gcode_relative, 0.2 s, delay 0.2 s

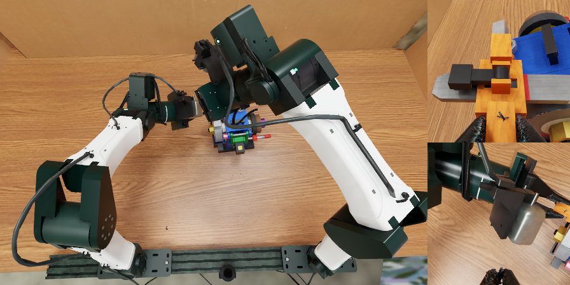R 328 48 337, 27 51 -82, 58 -76 -29, 0. L 409 60 166, 27 -87 -41, -92 -11 -37, 16. Camera 62 39 785, 37 -2 -93, -3 -100 1

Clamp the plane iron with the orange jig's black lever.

T2 G91 G1 X-1.4 Y0.1 Z-0.9 A0.4 B-3.8 C0.1 S14.2
